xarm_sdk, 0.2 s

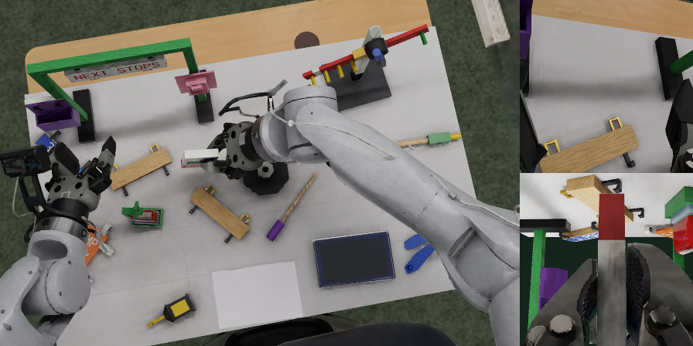R 450 72 97, 7 64 -76, -100 8 -2, 14. L 487 259 166, 88 -25 -41, -8 -92 39, 71. Camera 225 27 1186, 17 -3 -99, -17 -98 0
right.set_servo_cartesian([449.7, 71.8, 97.3, -178.3, 40.3, -93.5])
right.set_gripper_position(101)
left.set_servo_cartesian([486.7, 258.8, 166.3, 136.0, -55.5, 33.6])
left.set_gripper_position(499)

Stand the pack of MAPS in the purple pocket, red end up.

right.set_servo_cartesian([446.5, 58.9, 105.4, -178.1, 45.6, -95.5])
right.set_gripper_position(0)
left.set_servo_cartesian([480.4, 239.5, 184.9, 131.3, -51.0, 35.7])
left.set_gripper_position(493)
